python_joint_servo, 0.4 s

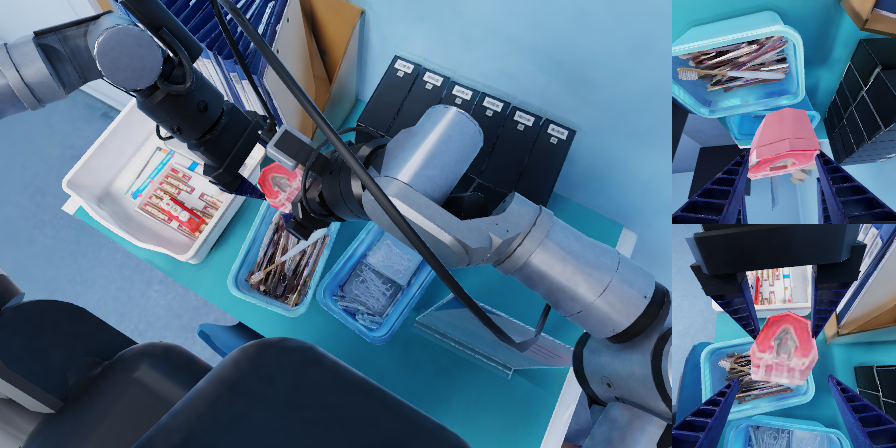R joints -99 -33 68 -94 84 -58 84, 338 171 281, 0 61 -79, 100 -1 -1, 90. L joints -42 95 -37 -108 126 63 -18, 342 227 255, 7 -53 -84, 100 1 8, 63. Camera 150 0 867, 27 16 -95, 50 -87 0
right.servo_j([-1.731, -0.577, 1.192, -1.641, 1.465, -1.006, 1.468])
right.gripper.move(0.090)
left.servo_j([-0.735, 1.664, -0.653, -1.884, 2.203, 1.097, -0.309])
left.gripper.move(0.063)

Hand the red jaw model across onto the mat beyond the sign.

right.servo_j([-1.729, -0.576, 1.189, -1.641, 1.467, -1.006, 1.469])
left.servo_j([-0.795, 1.707, -0.619, -1.960, 2.212, 1.096, -0.456])
left.gripper.move(0.024)
